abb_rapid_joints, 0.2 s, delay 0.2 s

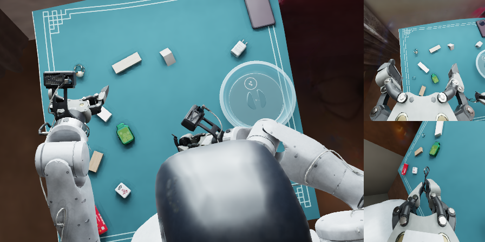R joints -73 -48 39 -110 -22 -3 39, 274 15 144, 13 81 -57, 62 -51 -59, 6. L joints 90 -85 -93 -125 78 -6 -64, 452 241 269, 78 -12 -61, -13 -99 3, 121. Camera 138 38 1380, 17 -3 -99, -17 -99 0
T_ROB_R: MoveAbsJ [-72.6,-47.7,39.1,-110.1,-22.0,-3.1,38.5], vmax, fine, tool0;
T_ROB_R: g_MoveTo 5.7;
T_ROB_L: MoveAbsJ [89.7,-85.3,-93.2,-125.4,77.9,-5.9,-64.1], vmax, fine, tool0;
T_ROB_L: g_MoveTo 120.6;

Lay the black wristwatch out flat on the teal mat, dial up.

T_ROB_R: MoveAbsJ [-67.0,-53.0,39.0,-98.8,-21.0,-9.4,39.8], vmax, fine, tool0;
T_ROB_R: g_MoveTo 0.0;
